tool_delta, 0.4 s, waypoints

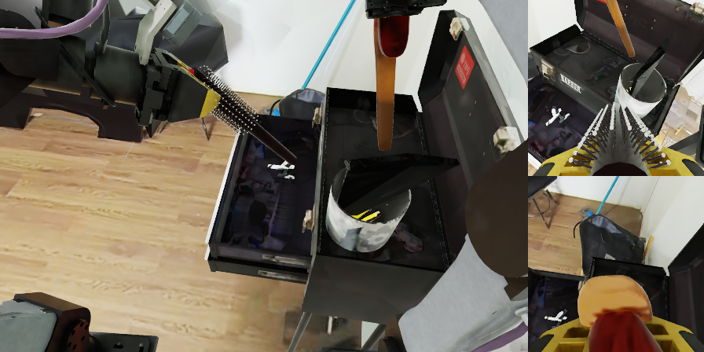R 183 234 515, 10 66 74, 99 -13 -2, 13. L -69 269 346, 84 46 28, 41 -20 -89, 13. Camera 571, 0 78 62, 100 0 0

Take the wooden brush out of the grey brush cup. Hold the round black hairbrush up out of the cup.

R457508562504451468487 L507393415557498500487
